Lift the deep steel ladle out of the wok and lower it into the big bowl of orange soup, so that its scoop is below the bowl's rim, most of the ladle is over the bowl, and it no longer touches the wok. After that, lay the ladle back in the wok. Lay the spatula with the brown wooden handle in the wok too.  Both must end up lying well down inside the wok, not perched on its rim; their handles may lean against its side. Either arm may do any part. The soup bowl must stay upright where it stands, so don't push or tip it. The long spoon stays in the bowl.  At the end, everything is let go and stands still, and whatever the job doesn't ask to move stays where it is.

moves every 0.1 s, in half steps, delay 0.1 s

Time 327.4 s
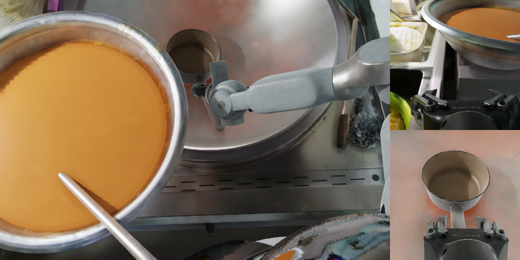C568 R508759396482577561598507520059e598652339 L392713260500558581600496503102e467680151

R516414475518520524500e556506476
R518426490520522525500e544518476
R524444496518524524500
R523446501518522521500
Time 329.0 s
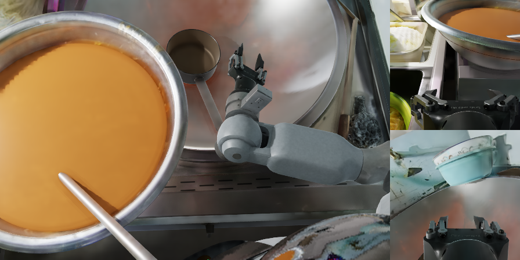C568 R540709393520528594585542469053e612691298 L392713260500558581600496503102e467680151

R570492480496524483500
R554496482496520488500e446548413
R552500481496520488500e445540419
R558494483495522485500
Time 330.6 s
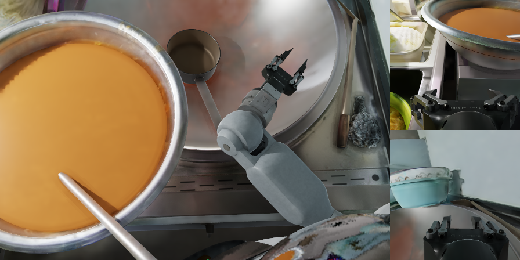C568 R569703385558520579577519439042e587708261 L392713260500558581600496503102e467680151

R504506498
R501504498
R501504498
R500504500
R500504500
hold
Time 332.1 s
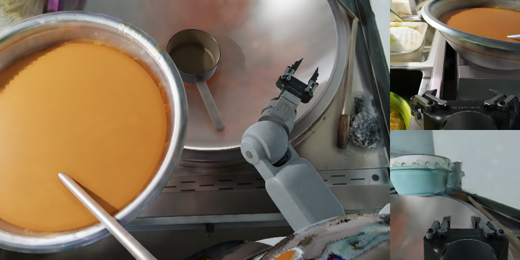C568 R578711382549526583585508448042e590706244 L392713260500558581600496503102e467680151

R583528441479478489500e539452383
R581520433479478489500e537442386
R573514430479478489500e535436394
R565508428477478488500e531432403
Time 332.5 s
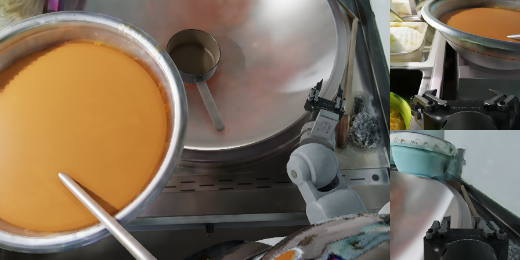C568 R592717371536536586593494464042e597696221 L392713260500558581600496503102e467680151

R554502430479480489500e527434417
R542496439484484492500e522440433
R529494452487488494500e514452452
R517494470490494496500e508470472
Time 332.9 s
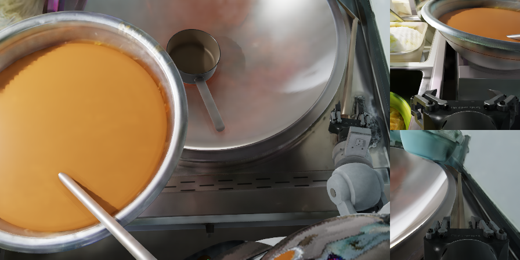C568 R601719358526546585596483479042e602684206 L392713260500558581600496503102e467680151

R508494488e504488490
R498494499
R497496501
R497496501
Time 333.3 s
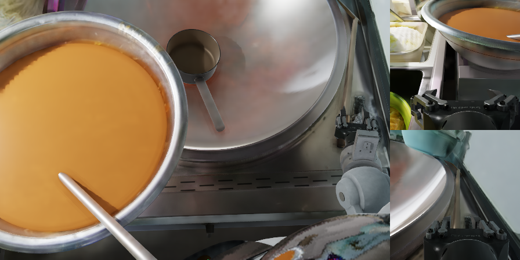C568 R603719356526548584596481481042e603681204 L392713260500558581600496503102e467680151

R497496501
R497496501
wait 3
R503512507e500504504
R510544521500502500500e494520520
R519582541501504498500e487540539
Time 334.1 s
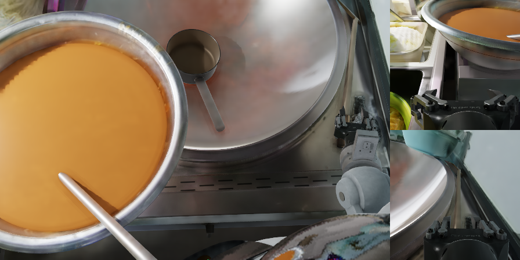C568 R603720356526548584596482481042e603683205 L392713260500558581600496503102e467680151

R521602549500506500500e482548550
R516600546e482544550
R508568531e489530536
R505532515e495514516
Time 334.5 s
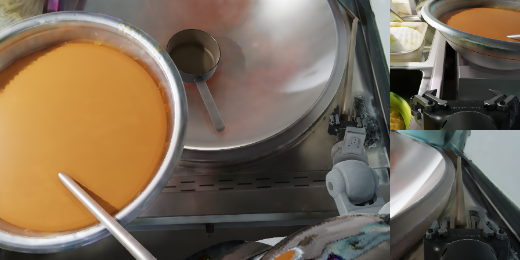C568 R607737365528548583596482478042e600690212 L392713260500558581600496503102e467680151

R501508506
hold
hold
hold
R501500503500502500460
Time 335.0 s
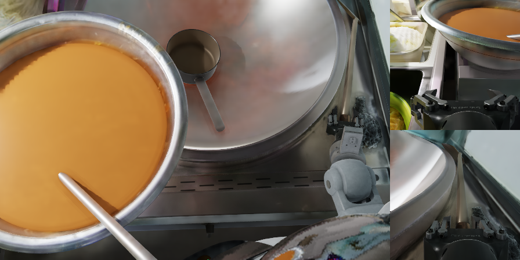C568 R607740366528548583596482478042e600691214 L392713260500558581600496503102e467680151

R499500502500502500460
R500500500500500500470
R498502499500500500476
R498502499500500500476
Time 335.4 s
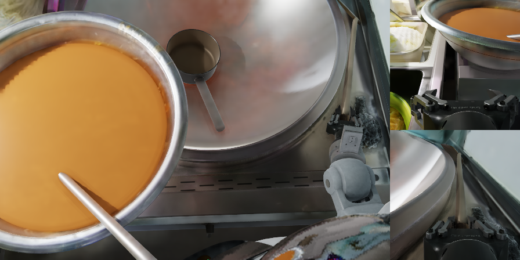C568 R607739366529548583596482478026e599691213 L392713260500558581600496503102e467680151

R498502499500500500476
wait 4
R503492492e505492492
R511470476504496500490e518472469
R518432457510492499490e532442439
R520392446515488498490e542414423
R508360446520484499490e548392417
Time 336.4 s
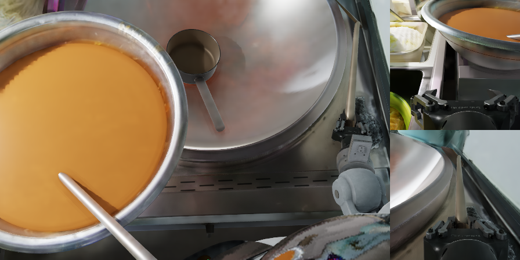C568 R609733359525546585597483481026e603683206 L392713260500558581600496503102e467680151

R490346446520480499490e547374419
R471342453518476497490e543370430
R457354463515476498490e535378446
R455380474513480499490e525400464
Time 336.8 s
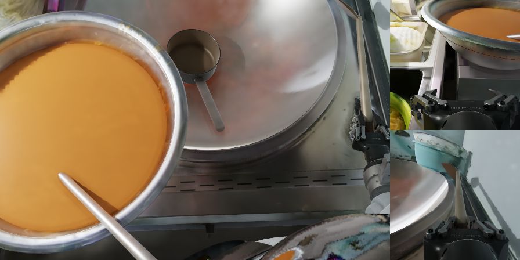C568 R605707348512536593599486493025e611661192 L392713260500558581600496503102e467680151

R466420486508486498490e515434481
R483458496506494499490e507472493
R493478503
R497484505
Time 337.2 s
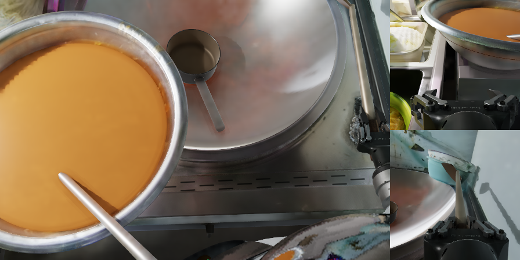C568 R600696345505533594599485500025e614649187 L392713260500558581600496503102e467680151

R497484505
R497484505
R497484505
R500488504
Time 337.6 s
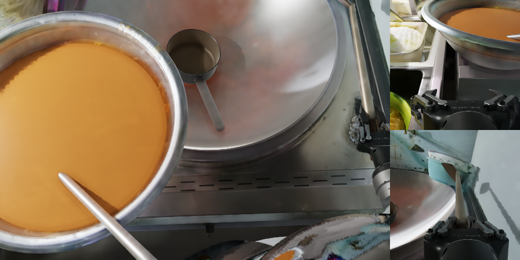C568 R600695345505532595599485500025e614649187 L392713260500558581600496503102e467680151

R501494503
R500496500
hold
hold
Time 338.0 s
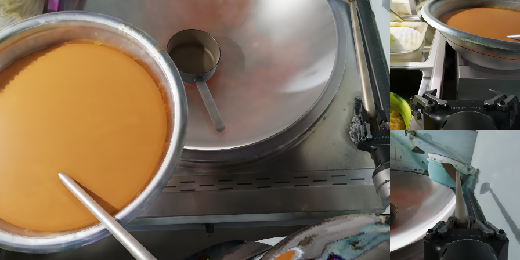C568 R600694345505531595599485500025e614649187 L392713260500558581600496503102e467680151

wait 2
R498504503e501508503
R494514510500506507490e502526511
R484532521498512515490e505550525
R468550527495514523490e510574540
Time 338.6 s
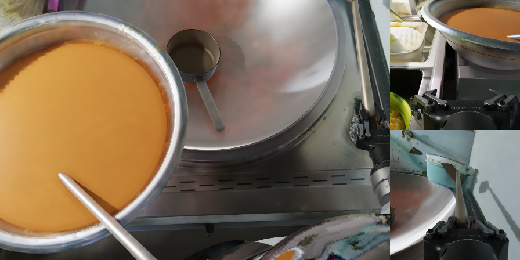C568 R600695347507531595599488496025e614652189 L392713260500558581600496503102e467680151

R447562535494512527490e509590556
R426572541490510527490e507602571
R403578545486508526490e504612590
R378572546483504523490e502614608
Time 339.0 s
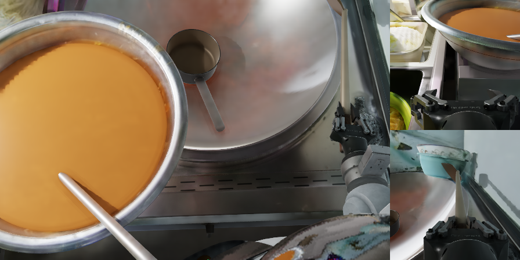C568 R590708353511539592599505486025e616669201 L392713260500558581600496503102e467680151

R362564542483498515490e498608622
R354552539483492508490e493598633
R355540533484486499490e489584643
R366522531488484490490e487570646
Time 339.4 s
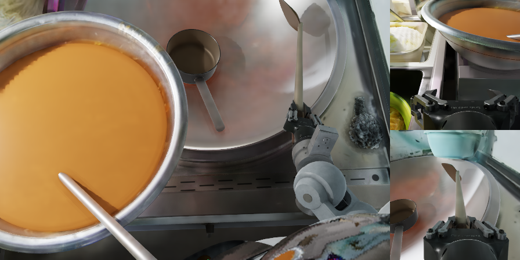C568 R565720360508551586598512484025e615690225 L392713260500558581600496503102e467680151

R386508527491484480490e486554645
R406494525496484473490e484538640
R427486525499484471490e486522626
R448480526504486472490e489512609
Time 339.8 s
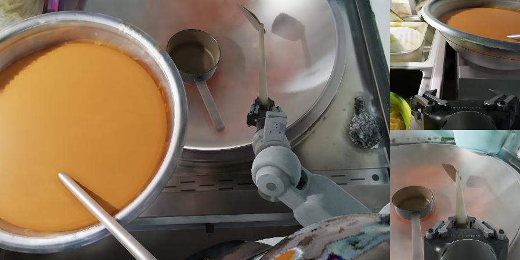C568 R545722365508556583600497493025e612700252 L392713260500558581600496503102e467680151

R465480525505490474490e491504592
R476482518504492479490e492500568
R487488513504496486490e496498540
R494496506503498492490e498498518
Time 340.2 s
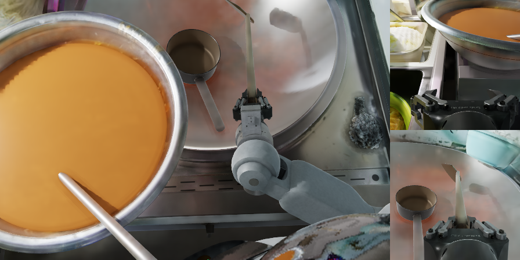C568 R538718368511552585598482498025e611701268 L392713260500558581600496503102e467680151

R498502503
hold
hold
hold
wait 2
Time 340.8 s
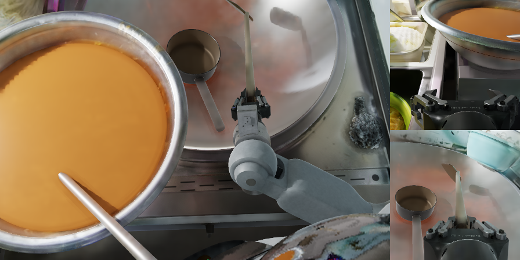C568 R538718369512551585598480499025e610701270 L392713260500558581600496503102e467680151

hold
R501526510496498500490
R500552519492498497490
R505566525490500496490
R505568525490500496490
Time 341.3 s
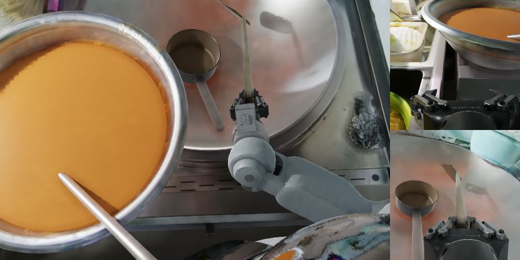C568 R537724371511554583598479501025e611700271 L392713260500558581600496503102e467680151

R507564526490500496490
R507556523492502497490
R505540518495502497490
R502534511
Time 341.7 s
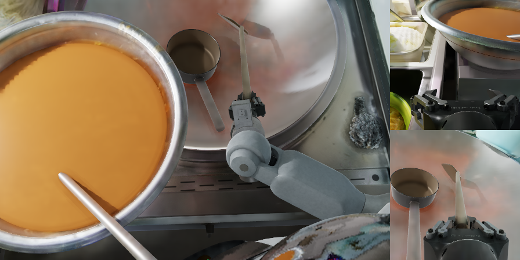C568 R538736375512559580597476503025e610700274 L392713260500558581600496503102e467680151

R501532510496500500490
R503532507
R503524507
R504520505496500500490
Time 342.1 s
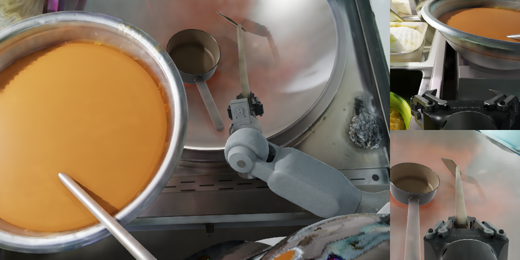C568 R538741378512560579597476503025e609700275 L392713260500558581600496503102e467680151

R502520504e505494518
R502518504e506494520
R504518505
R502518504
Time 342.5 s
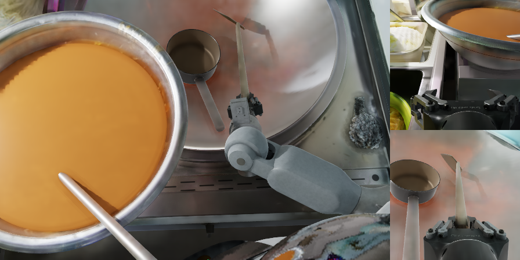C568 R538744379512561578597476504024e610700277 L392713260500558581600496503102e467680151

R503514502
R503508499
R501504498
R501504498
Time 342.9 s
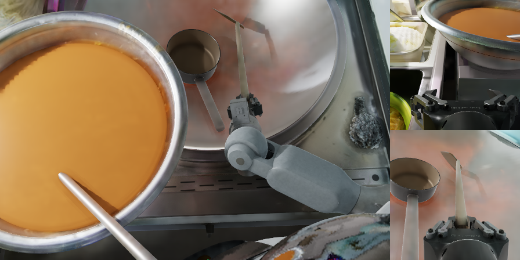C568 R538746379512561578597476504024e610700278 L392713260500558581600496503102e467680151

R501504498
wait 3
R501502498498500499528
R501500498498500499528
R500500500498500499524
R497498501500500500508
hold
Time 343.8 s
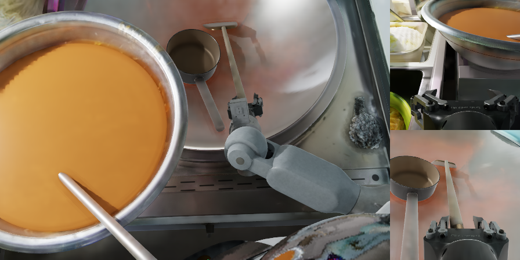C568 R538746379513562578597475504051e610700278 L392713260500558581600496503102e467680151

hold
hold
hold
R499466494507498500500
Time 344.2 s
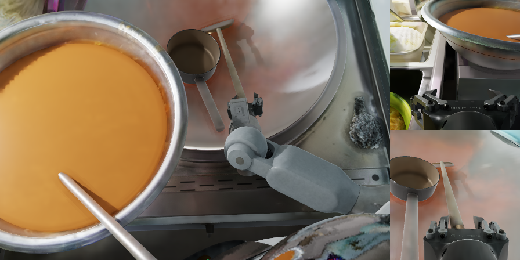C568 R538746379513562578597475504051e610700278 L392713260500558581600496503102e467680151

R496432491512496500500
R494416484515496502500
R492418483515494502500
R493422481513494501500
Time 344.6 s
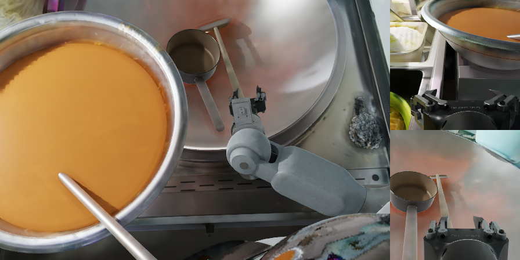C568 R538732378511554583597475503051e612699277 L392713260500558581600496503102e467680151

R495420482514494500500
R494454487509496501500
R494488491
R499504494
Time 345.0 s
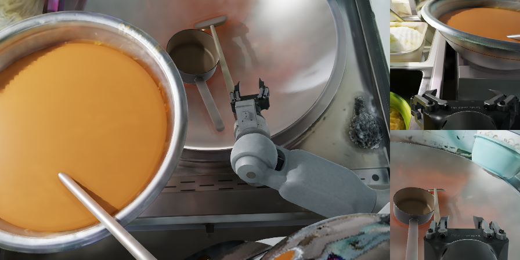C568 R537720376509547588597475503051e615697277 L392713260500558581600496503102e467680151

R498504496
R498504496
R498504496
R499502497
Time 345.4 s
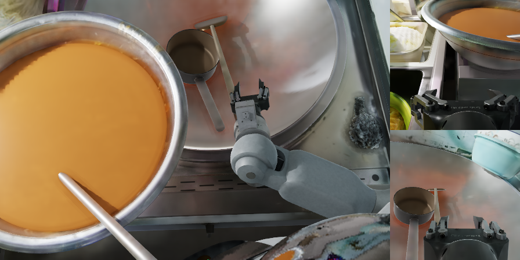C568 R537720376509547588597475503051e615697277 L392713260500558581600496503102e467680151

hold
hold
hold
hold
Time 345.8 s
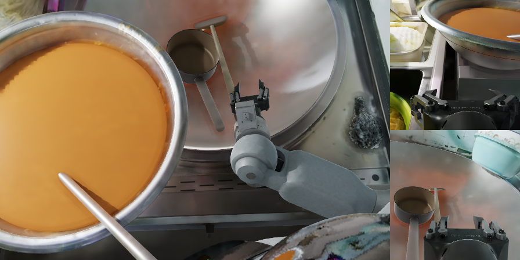C568 R537720376509548587597475504051e615697277 L392713260500558581600496503102e467680151

hold
hold
hold
hold
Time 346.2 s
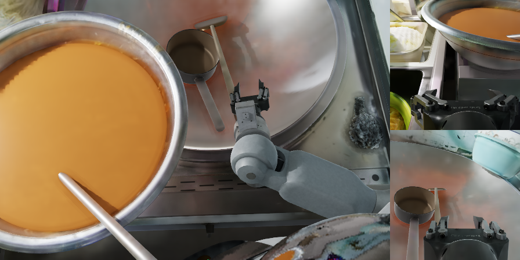C568 R537720375509548587597475504051e615697277 L392713260500558581600496503102e467680151

done
